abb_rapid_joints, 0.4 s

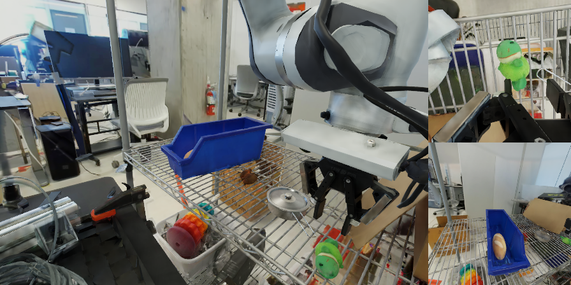R joints 4 37 -16 -114 19 149 -26, 586 -131 81, 0 1 -100, -2 100 1, 44. Camera 231 -254 333, 56 75 -35, 80 -59 3
MoveAbsJ [4.3,37.1,-16.3,-114.3,19.3,148.9,-26.0], vmax, fine, tool0;
g_MoveTo 44.3;

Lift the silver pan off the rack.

MoveAbsJ [10.2,37.7,-20.9,-114.6,23.1,148.2,-4.1], vmax, fine, tool0;
g_MoveTo 45.0;
